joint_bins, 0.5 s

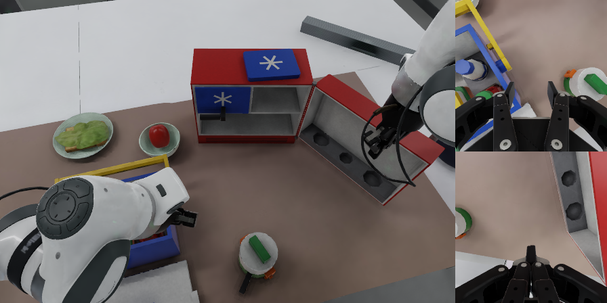R joints 32 -30 -24 -124 -11 95 3, 399 -386 305, -3 2 -100, 19 -98 -3, 0. L joints -53 -20 8 -140 0 144 -14, 397 56 211, 27 -29 -92, -48 -87 13, 51. Camera 135 9 834, 54 -13 -83, -23 -97 0

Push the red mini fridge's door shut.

123 145 111 151 127 122 105 0 130 134 148 150 113 110 152 146
